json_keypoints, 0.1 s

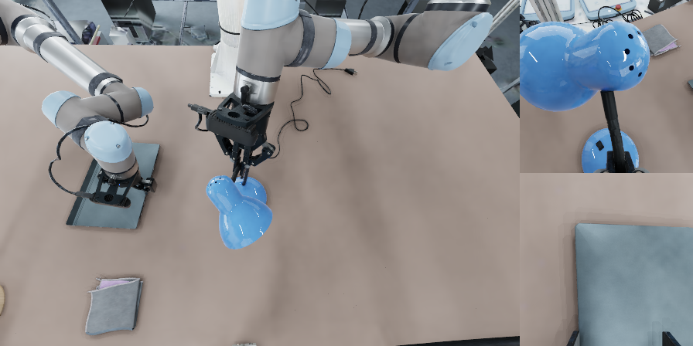R 535 -360 24, -2 -29 -96, -14 -95 29, 87. L 582 -7 251, 38 -19 -91, -44 -90 0, 13. Camera 803 6 704, -42 7 -91, 6 100 5
{"right": {"points": [537.0, -325.4, 139.0, 542.5, -309.8, 8.6, 527.2, -411.1, 39.9]}, "left": {"points": [536.4, 15.8, 360.2, 574.5, -21.6, 251.4, 589.4, 8.4, 251.4]}}

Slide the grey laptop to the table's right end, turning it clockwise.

{"right": {"points": [526.2, -335.4, 137.9, 528.2, -319.6, 7.4, 515.2, -421.5, 39.2]}, "left": {"points": [536.4, 15.9, 360.1, 577.5, -15.5, 251.4, 586.4, 2.4, 251.4]}}
